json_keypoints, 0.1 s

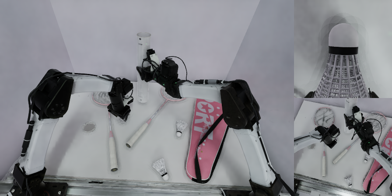R 522 39 275, 77 64 -2, -64 77 0, 64. L 372 152 44, 11 -5 -99, -50 -86 -1, 56. Camera -174 7 670, 75 1 -66, 3 -100 2
{"right": {"points": [430.6, -38.2, 277.9, 549.6, 6.7, 275.0, 495.4, 71.3, 275.0]}, "left": {"points": [359.4, 158.1, 162.8, 353.0, 118.7, 43.4, 391.3, 184.4, 43.9]}}

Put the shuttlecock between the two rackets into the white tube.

{"right": {"points": [430.6, -38.2, 277.4, 546.3, 10.6, 274.8, 498.6, 67.3, 274.8]}, "left": {"points": [355.8, 167.8, 257.4, 354.7, 118.8, 141.8, 385.7, 185.3, 136.8]}}
